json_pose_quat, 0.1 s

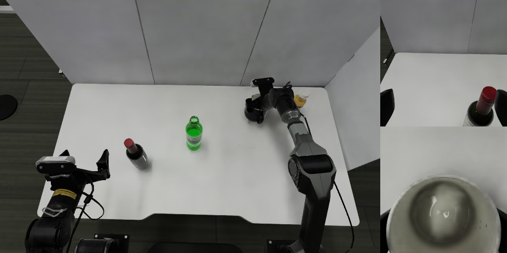R 559 -231 84, 38 9 -92, 20 -98 -1, 87. L 238 318 334, 89 6 -46, 6 -100 -2, 100. Camera 56 21 942, 42 3 -91, 4 -100 -1
{"right": {"position": [0.559, -0.231, 0.084], "rotation": [0.024, -0.974, -0.099, -0.200], "gripper": 0.087}, "left": {"position": [0.238, 0.318, 0.334], "rotation": [0.023, -0.853, -0.022, -0.520], "gripper": 0.100}}

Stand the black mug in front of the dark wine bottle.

{"right": {"position": [0.566, -0.232, 0.106], "rotation": [0.025, -0.970, -0.098, -0.223], "gripper": 0.047}, "left": {"gripper": 0.101}}
